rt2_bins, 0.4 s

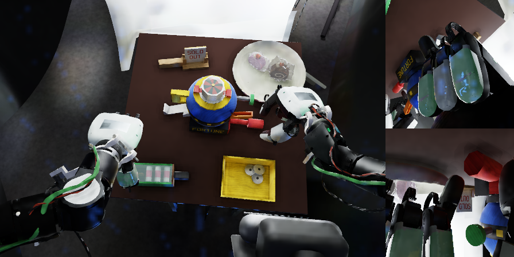R 431 -139 35, -3 87 -49, -100 -1 3, 42, tips 45 105 69, 47 39 74, 21 76 6, 35 74 -10, 48 73 -25. L 297 165 105, -7 -42 -90, 99 11 -13, 63, tips 30 -114 75, 30 -25 78, 20 -73 13, 36 -71 1, 49 -73 -16. Camera 131 19 767, 35 3 -94, 7 -100 0

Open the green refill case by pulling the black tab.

0 128 128 128 128 128 128 126 128 128 128 128 128 128 128 128 128 128 128 128 128 128 128 127 128 110 146 116 118 70 128 128 128 128 128 128 128 128 128 128 128 128 128 128 128
